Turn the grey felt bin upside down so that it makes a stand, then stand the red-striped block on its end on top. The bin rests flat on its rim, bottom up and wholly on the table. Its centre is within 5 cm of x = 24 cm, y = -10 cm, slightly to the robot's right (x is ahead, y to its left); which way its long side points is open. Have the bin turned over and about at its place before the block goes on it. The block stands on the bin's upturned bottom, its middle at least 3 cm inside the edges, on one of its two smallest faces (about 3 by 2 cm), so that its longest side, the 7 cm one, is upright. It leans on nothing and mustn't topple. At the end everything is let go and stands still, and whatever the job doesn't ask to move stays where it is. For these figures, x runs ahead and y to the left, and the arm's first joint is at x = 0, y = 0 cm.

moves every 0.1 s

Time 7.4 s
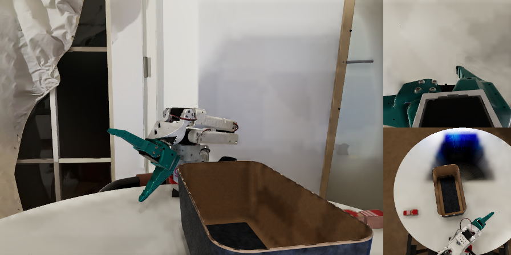C506 R476542361458581459564558550115

R501487495499501497490
R500473490496503495490
R502452476493504491470
R506441468493505486475
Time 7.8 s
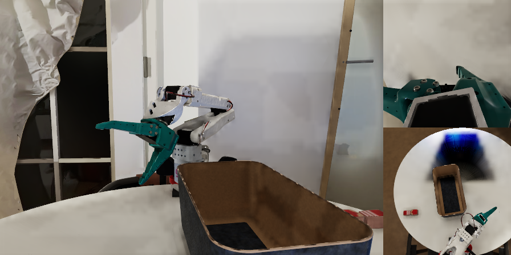C506 R478531355466585458572551546093

R511451463494507482468
R515465459496509481481
R522482459500509480478
R527493461503510482487
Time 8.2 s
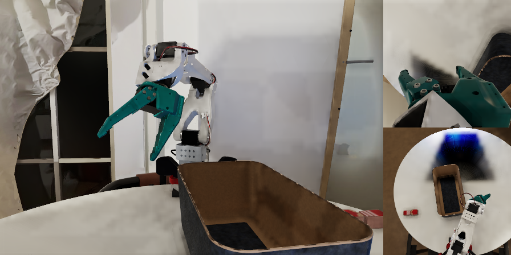C506 R485521339486591462589528535062

R534499464506511483485
R538501465508512485491
R531501475507509490493
R523501484505507494500
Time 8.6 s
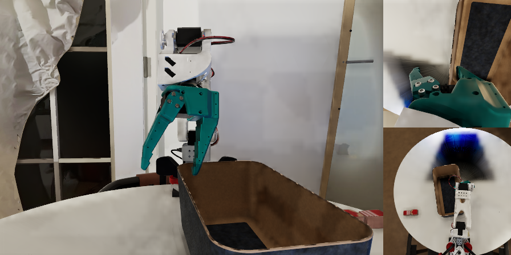C506 R499523328499597475597507524049

R512498492501504497500
R503497497
R499496500
R500496500
R500496499
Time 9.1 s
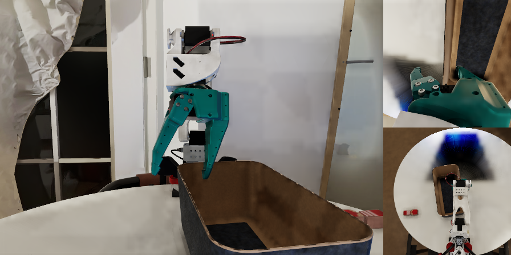C506 R501523326500597477597506523049

R500497499
R500497500
hold
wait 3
R499507499503501500500
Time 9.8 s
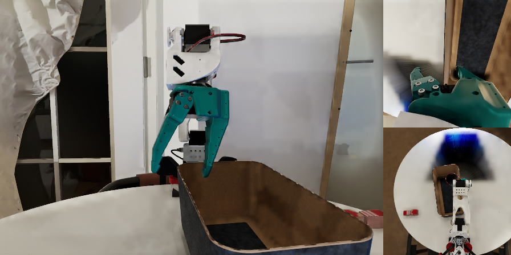C506 R501523326500597476597506522049

R498515499506501500500
R497523499509501500490
R497528498510501500490
R497525499509501500491
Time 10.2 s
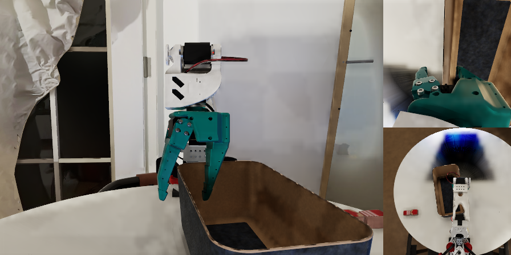C506 R501531326500599487597503522040

R497519500507501500500
R495511499504502500480
R492505499501503500481
R492501499500504500469
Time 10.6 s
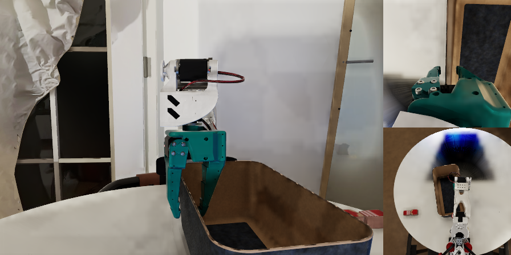C506 R500535326500600493598502521022

R492501498500504500479
R495501499500502500490
R497501499
R497501499
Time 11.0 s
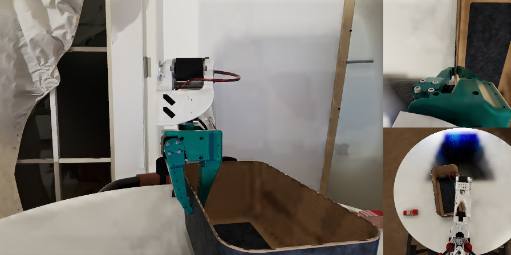C506 R499534325500600492598502519003

R497501500
R497502500
R497502500
R497501500
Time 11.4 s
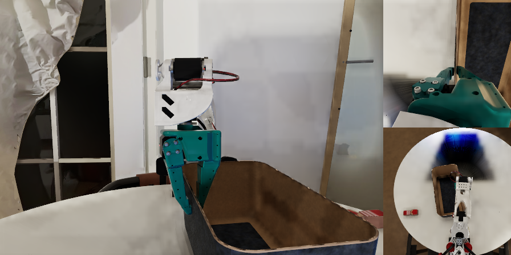C506 R498534325500600492598502518003

hold
hold
hold
hold
R500492500497500500498
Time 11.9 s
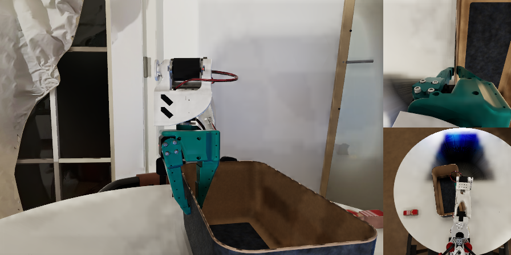C506 R498534325500600492598502518003

R499485500495500501498
R497468498487496502498
R497453496480493504498
R492446493474485508499
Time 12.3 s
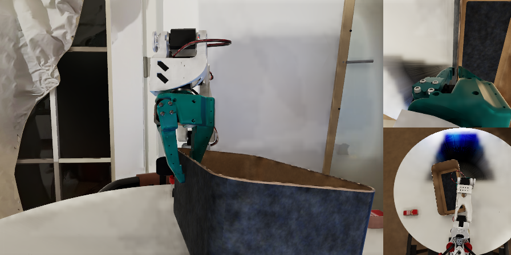C506 R496525325498598479598506519002

R488445492473480513499
R487454492471481517499
R488464493471483519499
R487474495473487521499
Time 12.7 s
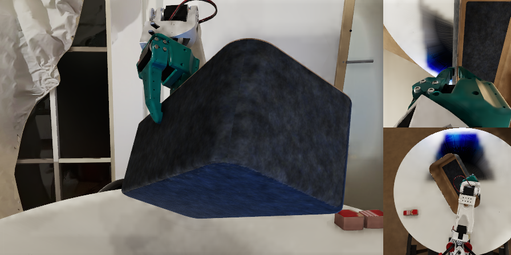C506 R490506320488577437583542536002

R487477496474489522499
R488481497474491524499
R488484497475493526499
R488491497476495527499
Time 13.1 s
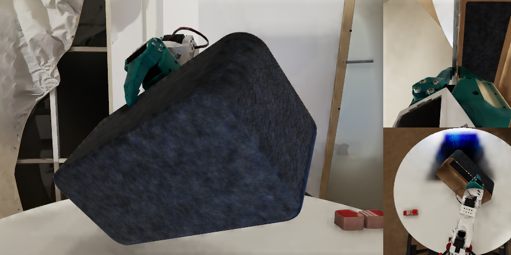C506 R484501319477549416562574526002

R487495498476498529499
R487502499478500530499
R486506500479503531499
R486513500480505531499
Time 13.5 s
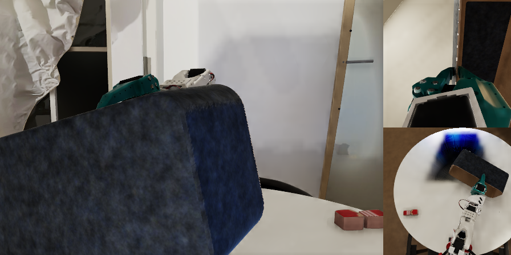C506 R477503317464501407519598494002

R487519500482507531499
R491515500485507526499
R493511501488506520499
R498502500493503510499
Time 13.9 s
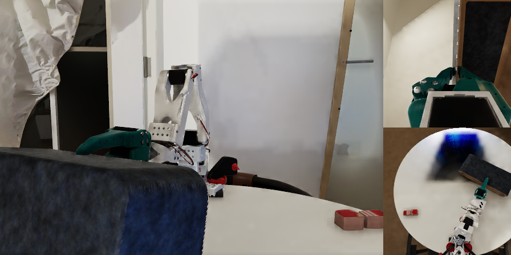C506 R472512317460478411490598480002

R501491500494500504499
R502490500495499502499
R502491499496499502499
R502492499496499502499
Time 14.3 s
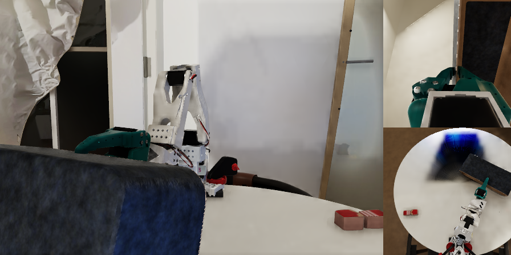C506 R472511317460476412489597478002

R502492500496499502499
R502494500
R502496499
R501496499
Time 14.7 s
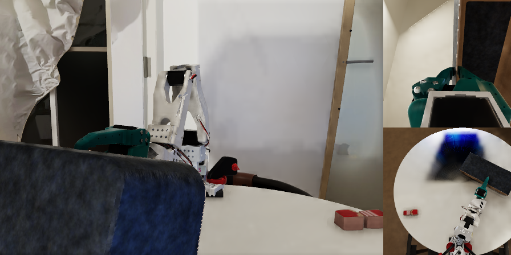C506 R472510317460474412488596476002

R501497500
hold
hold
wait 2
R500507500501500501509
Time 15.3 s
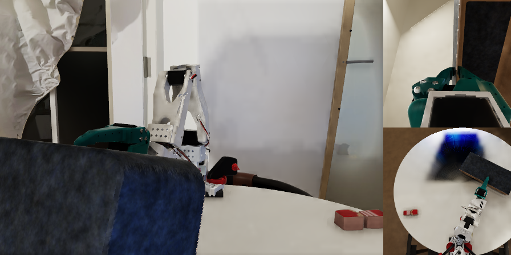C506 R472510318461472413487596475002

R500513500
R501521501504500499500
R502522503505500499500
R504519507507500498500
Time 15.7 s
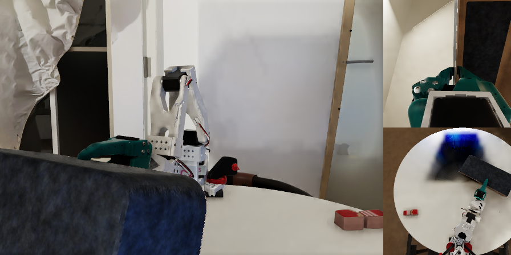C506 R473513318461470413487596474002

R505521509511500496500
R506524511514500494500
R507525512515500493500
R507527513517500493500
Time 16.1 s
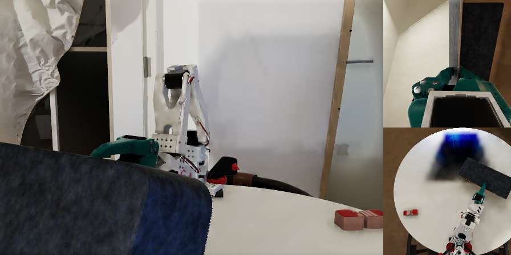C506 R475515322460475412488597478003

R508530513518499493500
R508532513519499492500
R508535514520499491509
R509535516521499491500
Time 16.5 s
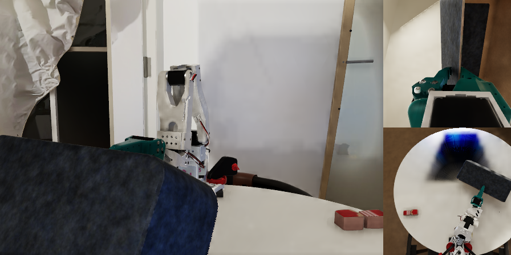C506 R476517326460480410491598483006

R510536518522499491509
R510534517521499491500
R509532515520499492509
R507528511517499493500
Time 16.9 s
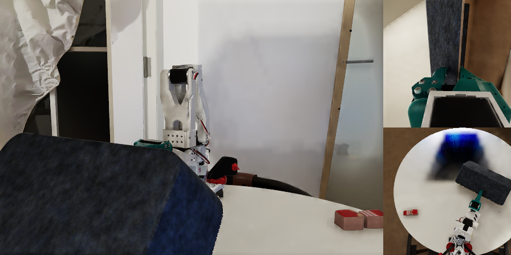C506 R478521330460492409495600493012

R505525508515499494509
R504523507514499494500
R504522506513499495500
R504521505512499495509
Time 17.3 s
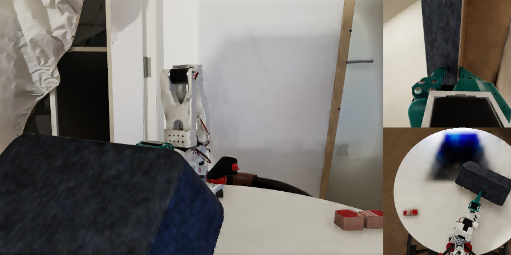C506 R479523331460496408497600497014

R504521505512499495500
R503516504509500497500
R502510502506500498509
R501506501504500499500
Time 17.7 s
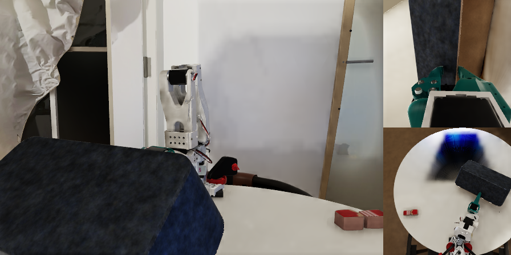C506 R480527332460505408500600506018

R500502501
R500499500499500500509
hold
R499498499
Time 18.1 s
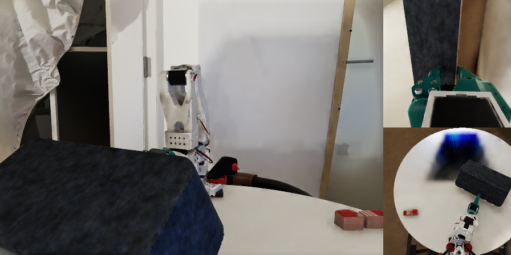C506 R480529332461509409501600509019

R499496499
R499497499
R500497499
R500498499
hold
R500498500
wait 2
R500499500500500500536
R499499500500500500536
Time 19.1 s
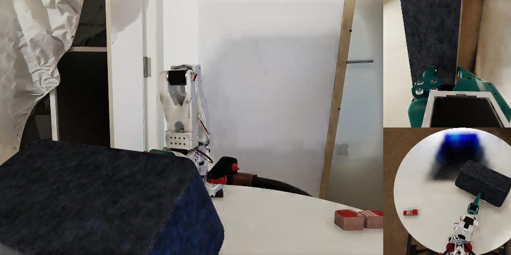C506 R480530332461511409502599511029

R500502500501500500540
R500504500502500499532
R500511502504501491540
R500518503505503483534
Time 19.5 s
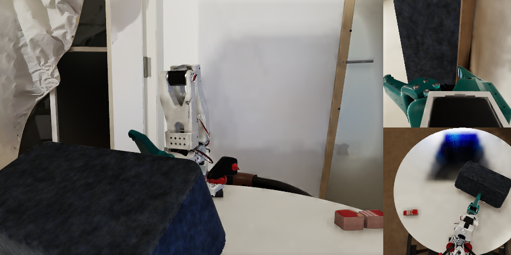C506 R480533333461518410509598515090

R498518505502507471522
R497516506498511464509
R496512507493515461500
R496511508491518459500
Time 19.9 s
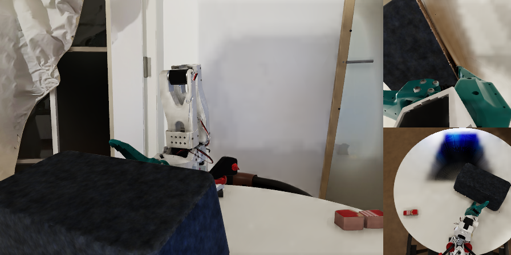C506 R480540335463536414555583511105

R495510508489521457500
R496510507487524455500
R497509507487525457500
R497508507487525459500
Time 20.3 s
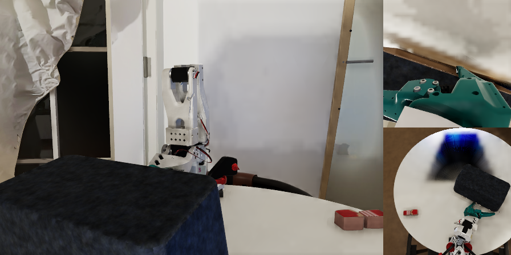C506 R480545338464549421593523472105

R499505508496520469500
R501502509504513479500
R501499508508508486500
R502500508512504490500
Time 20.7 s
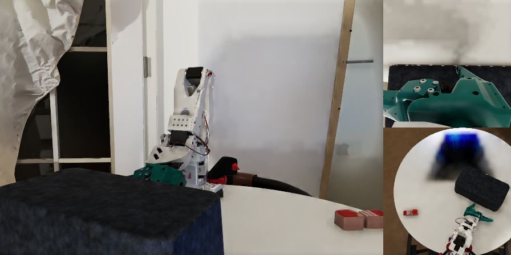C506 R481548343469567433591500458105

R500498504506502495500
R498495498
R497496498497502500500
R497496498
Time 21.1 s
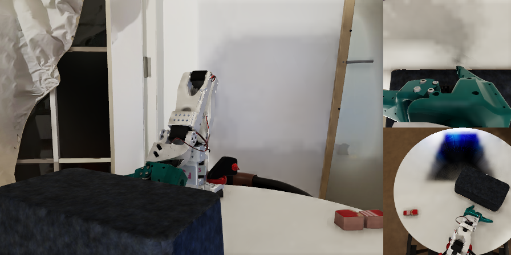C506 R482548344470571436590499457105

R497497498
R497497498
R498498499
hold
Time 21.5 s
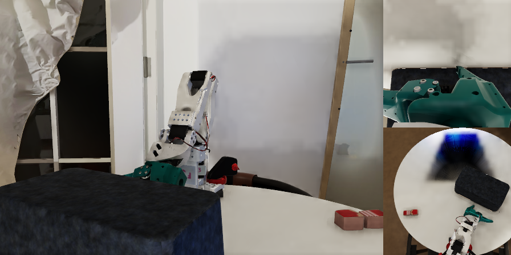C506 R481547343469570436590499456105

hold
R510495498503492501500
R522492497506483502500
R542486495508467505495
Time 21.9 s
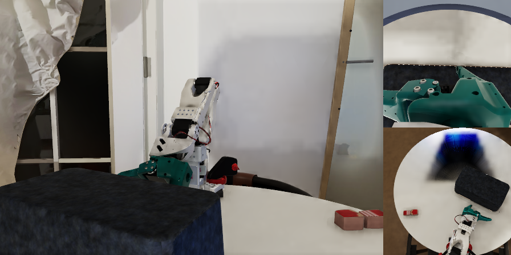C506 R484546343475572436593499462105

R557482495511454508495
R560483499511449510495
R559486503511449511495
R557492508509450511495
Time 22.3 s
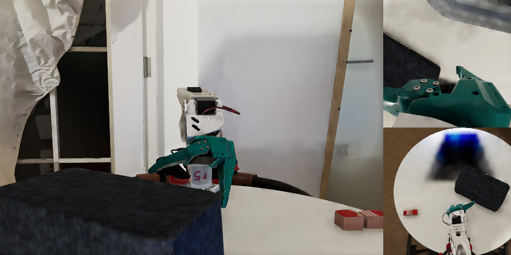C506 R511538343512582444591514539098

R556498512508450512495
R559501513507450512495
R563502512506450513495
R569504516504450512495
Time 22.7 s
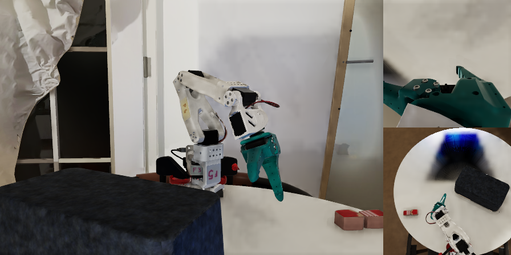C506 R536539348528591469540518590092

R574505520502451511495
R558505519501463509495
R540504517500475506495
R520502510500487503495
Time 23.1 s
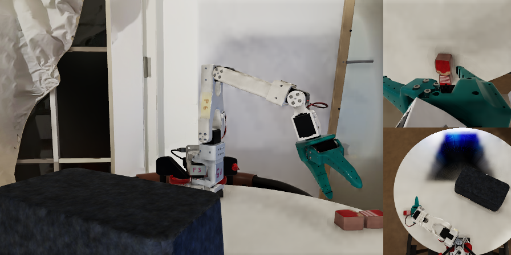C506 R557540354530594483495519598086

R506501505500495501495
R500501502500498501495
R500502502500497501495
R500502503500497501495
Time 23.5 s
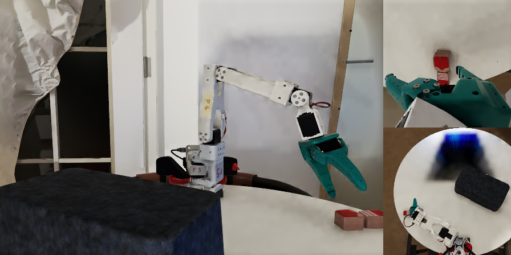C506 R558540355530594483494519598079

R500502503500498501495
R501501502500498501495
R501501502500498501495
R500501501500499501495
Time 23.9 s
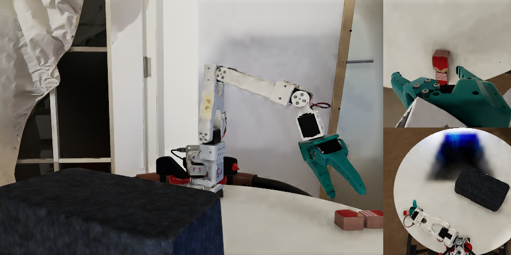C506 R558540355530594484492519598074

R500500501500500500495
R500500501500500500495
R500500500500500500495
R500500500500500500495
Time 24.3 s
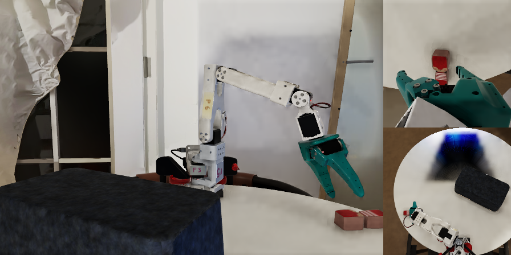C506 R558540355530594484492519598067

R500500500500500500495
R500500500500500500495
R500500500500500500495
R500500500500500500495
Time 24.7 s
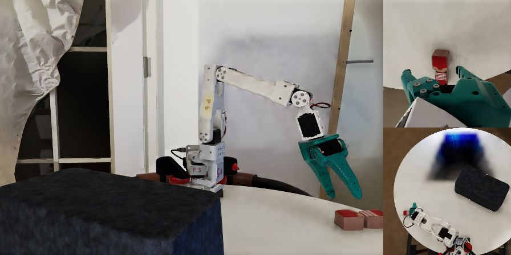C506 R558540355530594484492519598061

R500500500500500500495
R500500500500500500495
R500500500500500500495
R500500500500500500495
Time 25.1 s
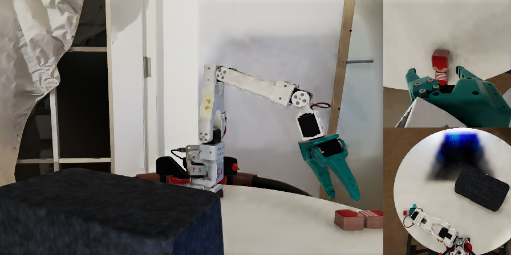C506 R558540355530594484492519598055

R500500500500500500495
hold
hold
hold
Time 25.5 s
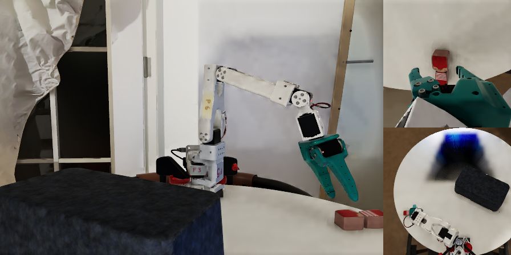C506 R558540355530594484492519598051

hold
R502505499504500507500
R505509498508500514500
R507512496506500511495
R507515496503500506495
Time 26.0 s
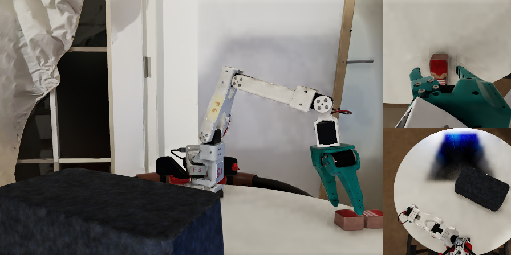C506 R559545355514599492490509599048

R503514498502500504495
R502510497
R502504496500500500477
R502500494499500499478
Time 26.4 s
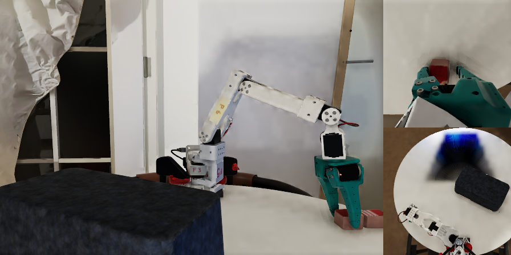C506 R560549354511599494488507599033

R501499495499500499462
R501500497499500499472
R501500498500501499473
R500500498500501500473
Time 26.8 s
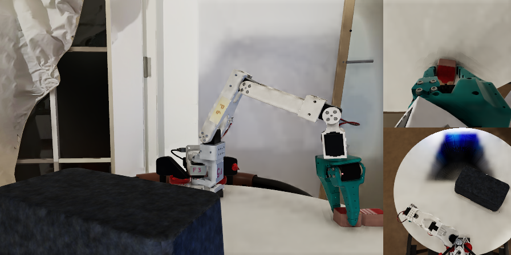C506 R560549354512599494487508599028

R500500498
hold
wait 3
R498492496497495498490
R497484494495490495490
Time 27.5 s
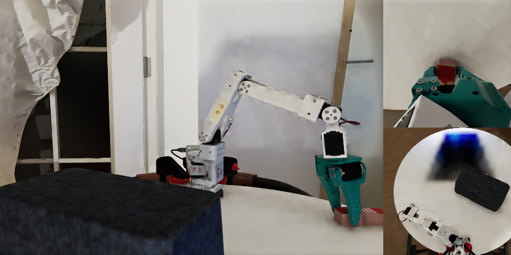C506 R560548353512599493484509598028

R493468486488483491490
R489459479481477489490
R479452469476480490490
R471450464474484494490
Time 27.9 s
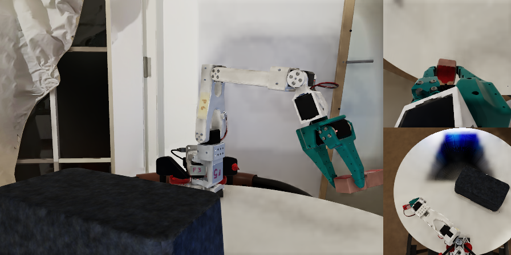C506 R555532344530592476460535585028

R461449460471488499490
R454450460468492504490
R446456463467496509490
R442461466466499514490
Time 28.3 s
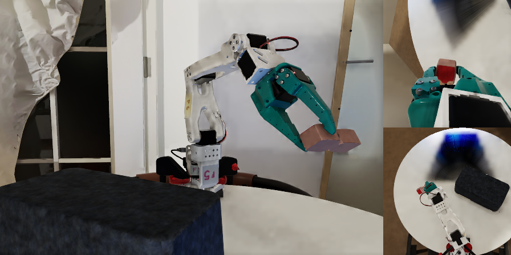C506 R533511325530573438444566551028

R440476473467500520490
R438490480470502526490
R430499488472505536490
R422500494472510544490
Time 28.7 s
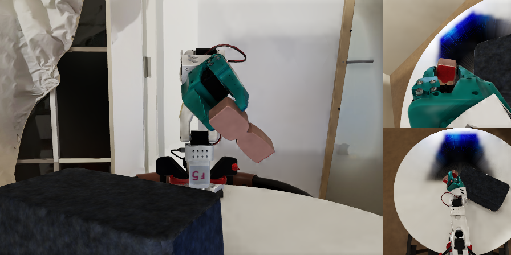C506 R505506316500543410418551524028

R425503504479514546490
R430504512486517546490
R451505512492514534490
R469507511497510522490
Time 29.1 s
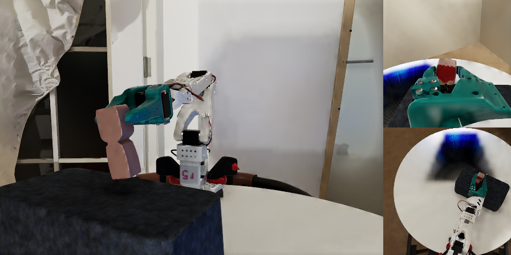C506 R481506319467515407406509534028

R487508506499505510490
R496508502
R500510500
R500510501
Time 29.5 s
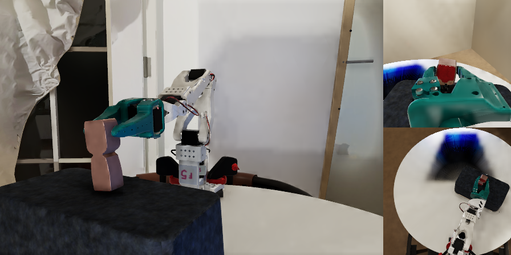C506 R477510320462511408408501538028

R501509501
R501507500
R501505501
R501505501
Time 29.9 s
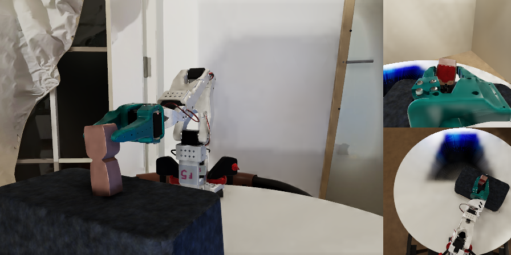C506 R477511320462508408408501538028

R501504501
R501505501
R501504501
R501504501
R501504501
R501503501
R501502501
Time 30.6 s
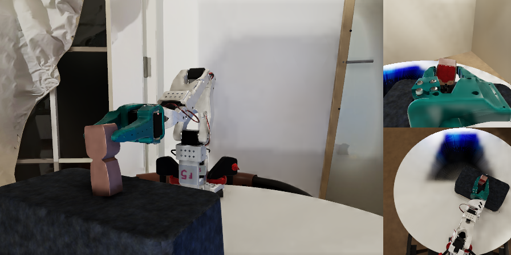C506 R477511320462508408408501538028

R500502501
hold
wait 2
R500501500501500500514
R500501500501500500513
